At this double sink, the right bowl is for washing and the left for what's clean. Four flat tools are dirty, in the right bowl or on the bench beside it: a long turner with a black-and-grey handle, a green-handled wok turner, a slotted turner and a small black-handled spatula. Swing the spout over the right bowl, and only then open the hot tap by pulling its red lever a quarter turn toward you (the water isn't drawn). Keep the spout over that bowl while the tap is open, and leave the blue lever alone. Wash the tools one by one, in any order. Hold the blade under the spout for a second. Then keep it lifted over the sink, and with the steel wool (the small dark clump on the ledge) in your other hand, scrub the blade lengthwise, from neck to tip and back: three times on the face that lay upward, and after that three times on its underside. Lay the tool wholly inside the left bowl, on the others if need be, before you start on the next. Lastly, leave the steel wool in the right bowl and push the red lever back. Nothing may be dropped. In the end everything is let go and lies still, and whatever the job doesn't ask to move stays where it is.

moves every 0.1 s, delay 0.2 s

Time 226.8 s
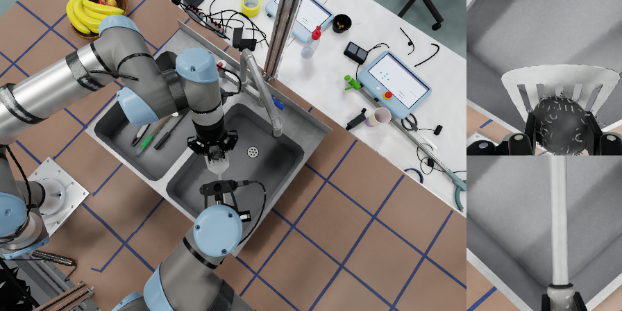C580 R493675231501600498599500516020 L485673277505592460599501514039

L496492524
L496492525
L496492525499500499490
L496492525
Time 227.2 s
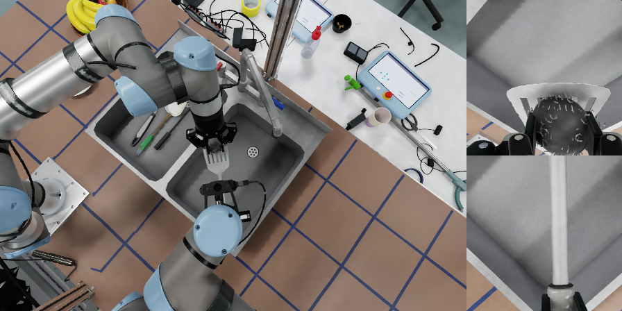C580 R493675231501600498599500516020 L484671282505592460599501514039

L497494520
L499498508
L500502498
L502505489
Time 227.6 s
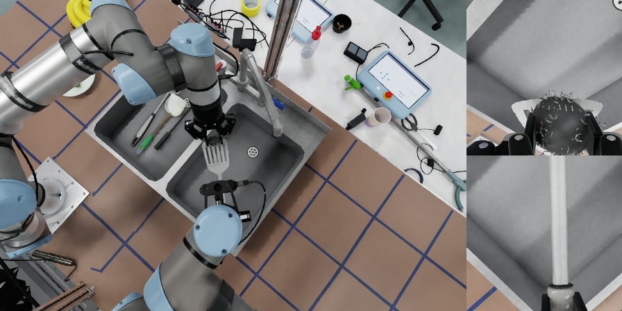C580 R493675231501600498599500516020 L484669287506591459599500514039

L502507483
L503506478
L503505477499500500490
L503505476
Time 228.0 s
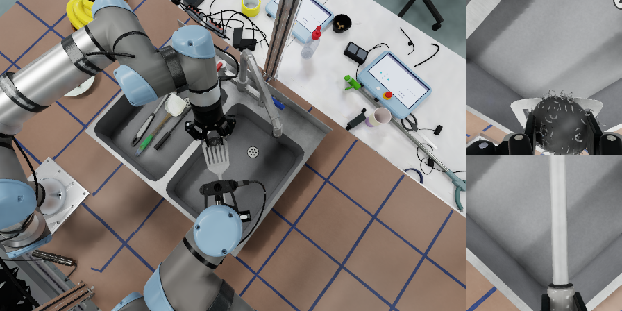C580 R493675231501600498599500516020 L484671286506591459599500514039

L502503482
L502504482
L502504482
L503505480
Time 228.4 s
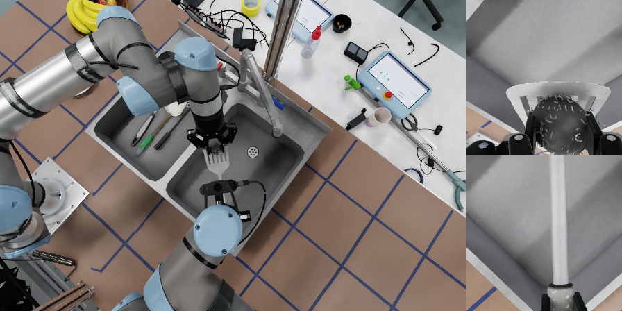C580 R493675231501600498599500516020 L485673280506591458599501515039

L503506478
L503506477
L503506477
L503506477
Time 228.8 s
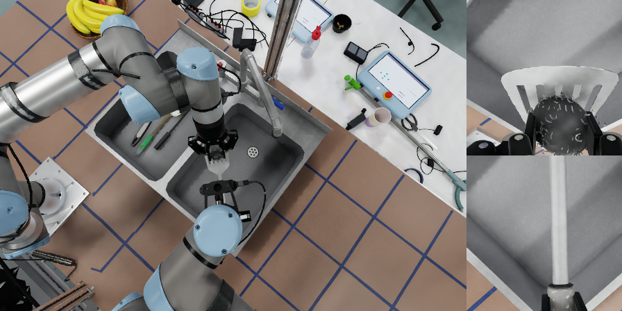C580 R493675231501600498599500516020 L486674276506591458599501515039

L503506479
L503502479
L503499478499500499490
L503496477
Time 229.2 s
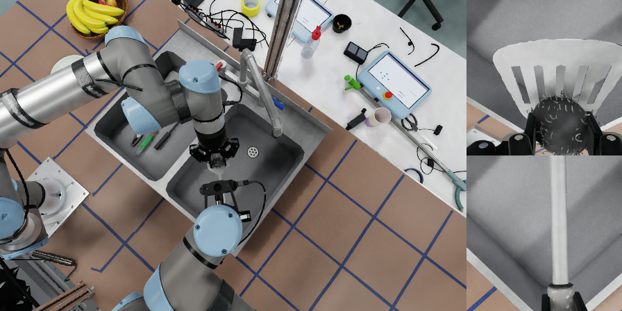C580 R493675231501600498599500516020 L486676270506591458599501515039

L502495482
L501498493
L499501503
L498503512
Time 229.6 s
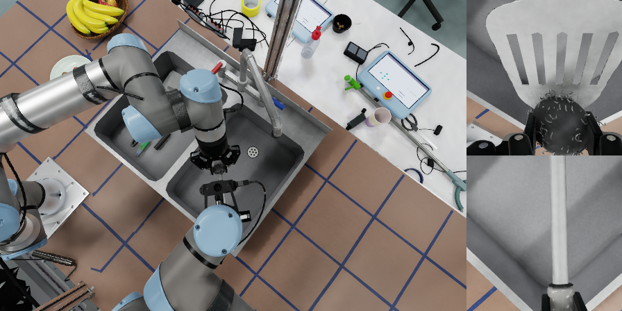C580 R493675231501600498599500516020 L487676266506590457599500515039

L498503513
L497501518
L497499519
L496497522499500500490
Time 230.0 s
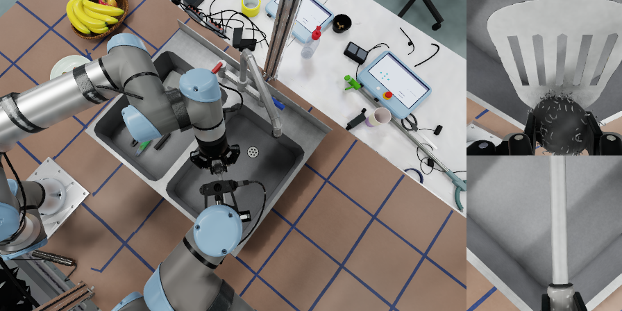C580 R493675231501600498599500516020 L487677267506590457599500515039

L496494523
L496493524
L496492525
L496492525
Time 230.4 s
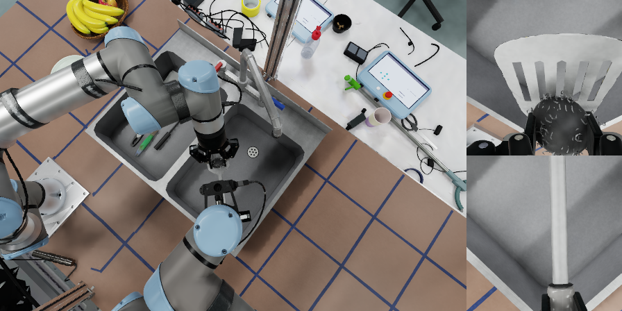C580 R493675231501600498599500516020 L486676271506590457599500515039

L497493522
L497493522
L497494522
L497493524
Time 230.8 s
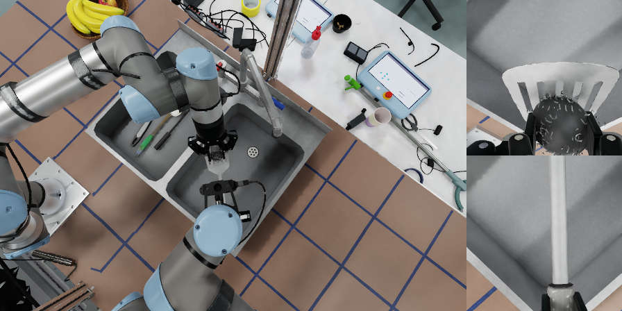C580 R493675231501600498599500516020 L485675277506590456599500515039

L496493525
L496493525499500500490
L496493525
L496493525
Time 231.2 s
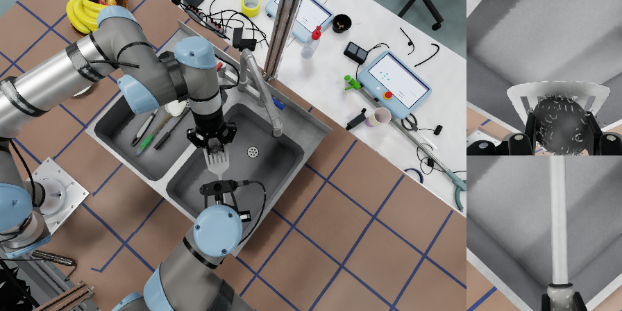C580 R493675231501600498599500516020 L485673282506590456599500515039

L497495520
L499498508
L500501498
L502504489
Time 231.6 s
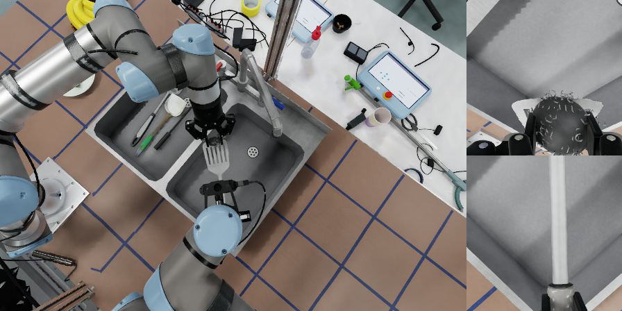C580 R493675231501600498599500516020 L484672288506589456599500515039

L503505483
L503505478499500499490
L503504477
L503505476
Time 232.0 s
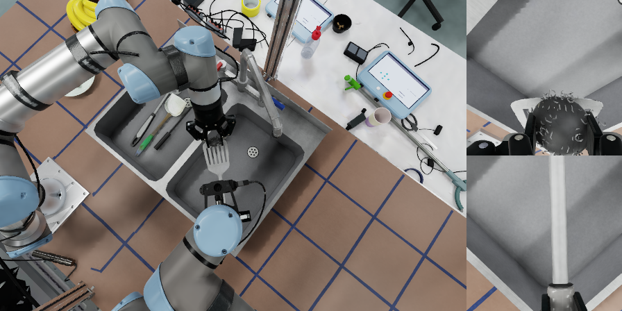C580 R493675231501600498599500516020 L484673286506589455599501515039

L502503481
L502503481
L502503481
L503504480
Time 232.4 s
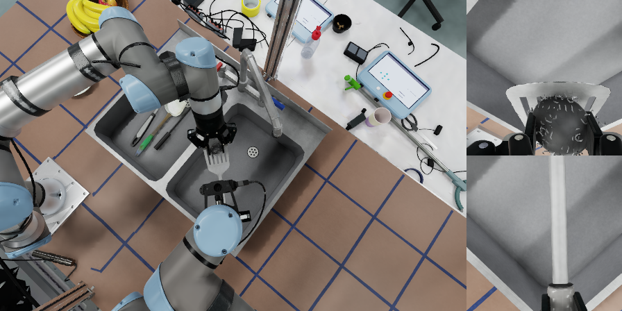C580 R493675231501600498599500516020 L485675280507589455599500515039

L503505478
L503505477
L503505477499500500490
L503505476
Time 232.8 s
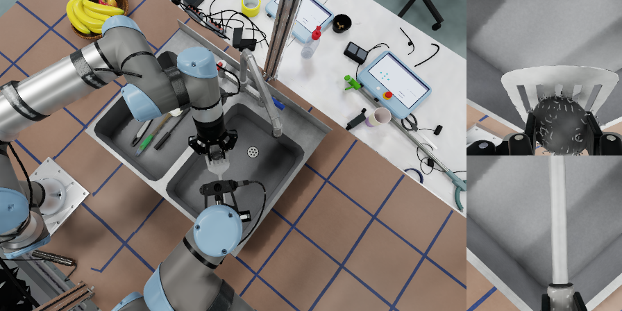C580 R493675231501600498599500516020 L486676276507589455599500515039

L503505479
L503501478
L503498478
L503495477
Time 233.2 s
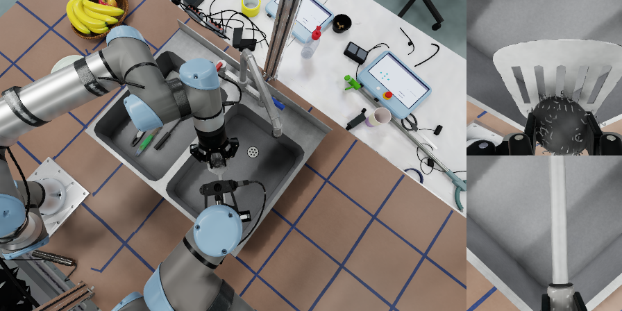C580 R493675231501600498599500516020 L486678270506588454599501515039

L502495482
L501498493
L499501503
L498504512499500499490
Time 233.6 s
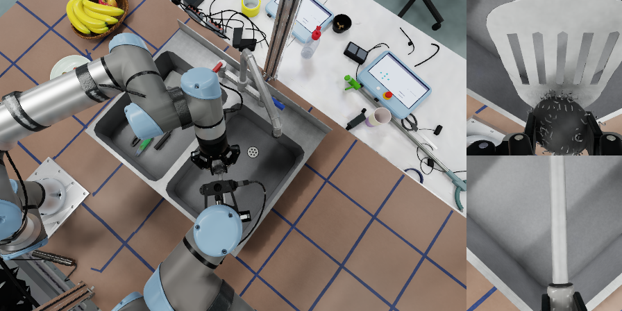C580 R493675231501600498599500516020 L487678265506588454599501515039

L498504513
L497502518
L497499519
L497497521
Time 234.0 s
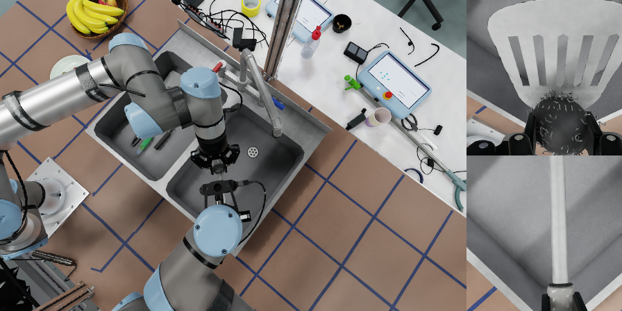C580 R493675231501600498599500516020 L487678267507588453599500515039

L496495523
L496494525
L496493525
L496493526
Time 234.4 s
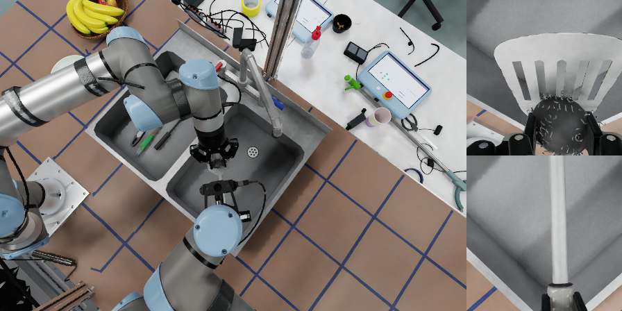C580 R493675231501600498599500516020 L486678271507588453599500515039

L497494522
L497494523
L497495523499500500490
L496495524
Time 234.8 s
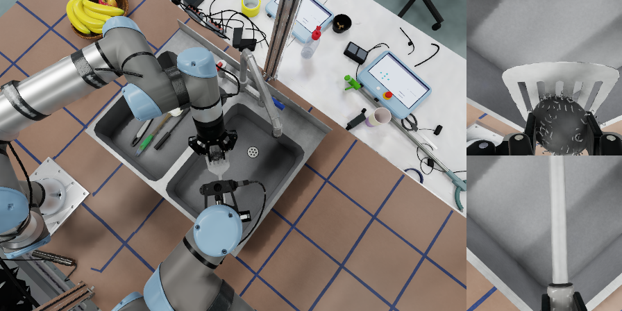C580 R493675231501600498599500516020 L485676277507588453599500515039

L496495525
L496494525
L496494525
L496494526
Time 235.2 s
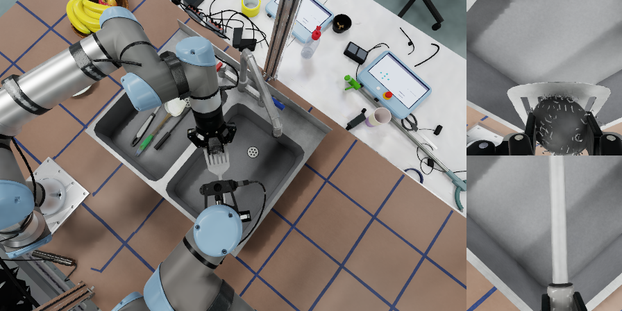C580 R493675231501600498599500516020 L485675282507588452599500515039

L497495520
L499498509
L500501497
L502503488499500500490
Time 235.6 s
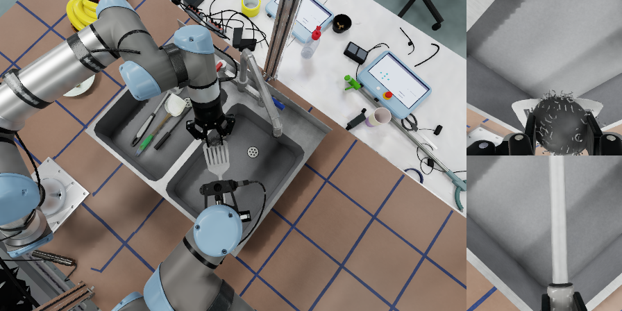C580 R493675231501600498599500516020 L484674287507587452599500515039

L502505482
L503504478
L503503477
L503504476
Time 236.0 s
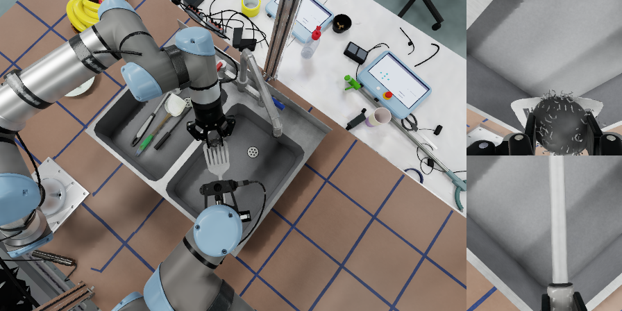C580 R493675231501600498599500516020 L484675286507587451599501515039

L503502481
L503503481
L503503481499500499490
L503503479
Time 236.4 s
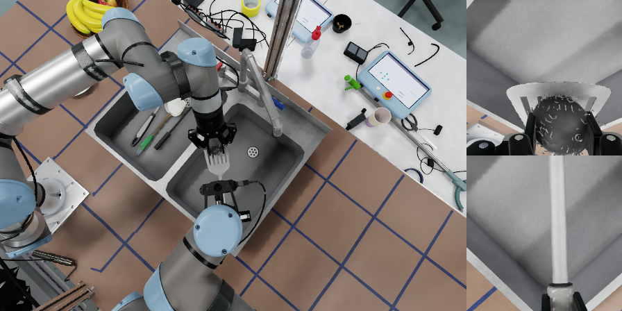C580 R493675231501600498599500516020 L485677280507587451599501515039

L503504478
L503504477
L503504476
L503504476
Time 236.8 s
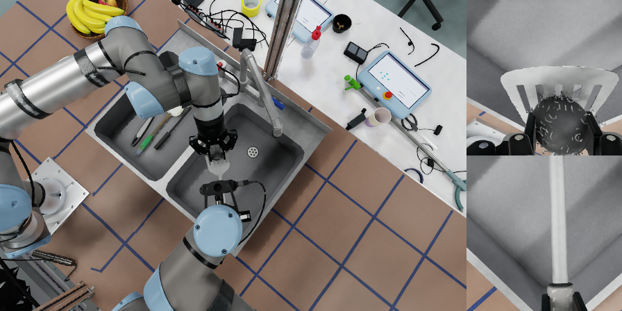C580 R493675231501600498599500516020 L486678275507586450599500515039

L503504478
L503500478
L503497478
L503494478
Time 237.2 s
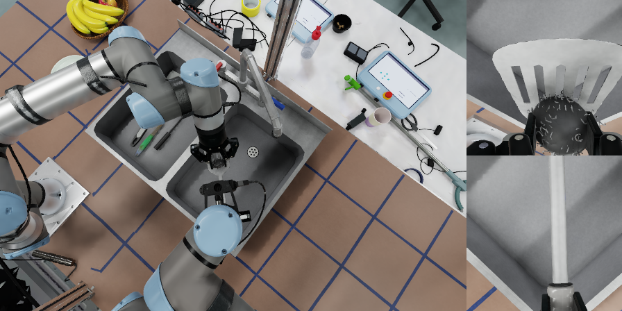C580 R493675231501600498599500516020 L486680269507586450599500515039

L502494482
L501490489
L500486495
R500500500500501505490 L497481498500499496490
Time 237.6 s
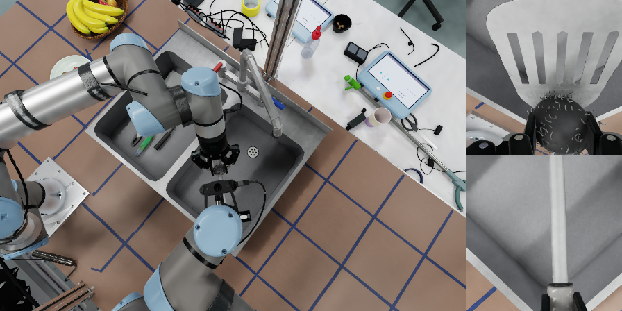C580 R493675231501600498599500516020 L487679265507586450599500515039

R500500500499501511490 L495477500501498491490
R499500500499502516490 L493475501501497488490
R499500500499501515490 L493480502501497489490
R499499500498502518490 L491481502502496486490
